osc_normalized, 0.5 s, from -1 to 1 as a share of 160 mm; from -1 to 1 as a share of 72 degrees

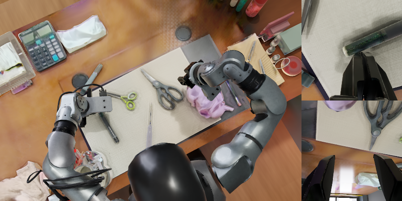R 285 -186 129, 37 15 -92, -35 94 1, 46. L 320 131 16, -6 -16 -98, -95 32 0, 0. Camera 107 15 944, 18 -8 -98, -42 -91 0

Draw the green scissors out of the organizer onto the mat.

[0.000, 0.000, 0.000, 0.000, 0.000, 0.000, -0.13, 0.041, -0.102, 0.009, 0.000, 0.000, 0.000, 1.00]
